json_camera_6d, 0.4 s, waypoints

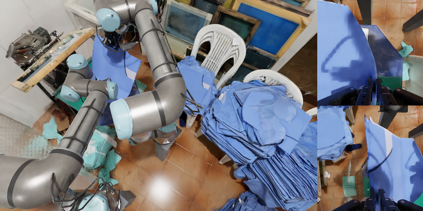R -216 -303 927, 0 42 91, -61 72 -33, 9. L -342 -53 1027, 0 43 90, -51 78 -37, 9. Camera 1081, 0 -42 -91
{"right": {"position": [-0.216, -0.303, 0.927], "rotation": [0.796, 0.549, -0.254, -0.605, 0.723, -0.333], "gripper": 0.009}, "left": {"position": [-0.342, -0.053, 1.027], "rotation": [0.860, 0.463, -0.216, -0.511, 0.777, -0.367], "gripper": 0.009}}

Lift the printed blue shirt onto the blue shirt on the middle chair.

{"right": {"position": [-0.216, -0.303, 0.926], "rotation": [0.804, 0.539, -0.249, -0.594, 0.729, -0.339], "gripper": 0.000}, "left": {"position": [-0.343, -0.053, 1.028], "rotation": [0.866, 0.452, -0.213, -0.500, 0.785, -0.366], "gripper": 0.034}}
